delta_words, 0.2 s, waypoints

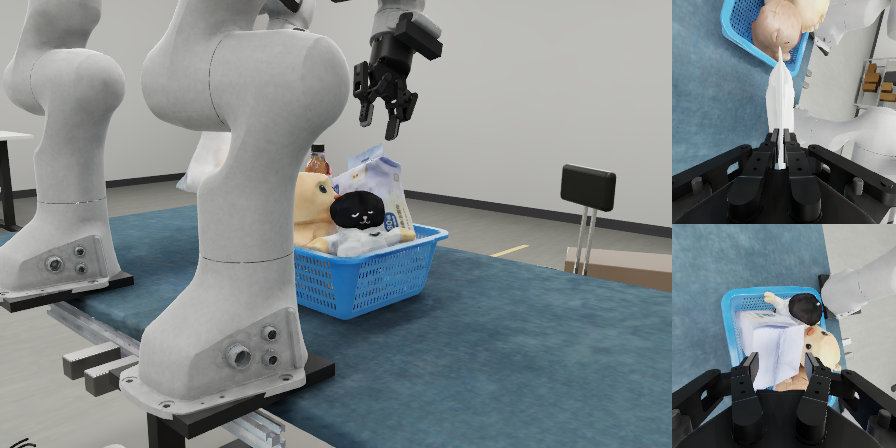R 74 63 1099, -18 87 -46, -75 -42 -50, 51. L -178 25 1361, -29 69 -66, -27 -72 -64, 5. Camera 342, 0 21 98, 100 0 0

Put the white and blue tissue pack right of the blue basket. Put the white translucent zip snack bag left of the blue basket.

R left 10 down 20 away 5 tipnear 1 cw 2 tipright 1 close 14 L left 30 down 60 away 20 tipnear 4 cw 2 tipleft 2 close 5
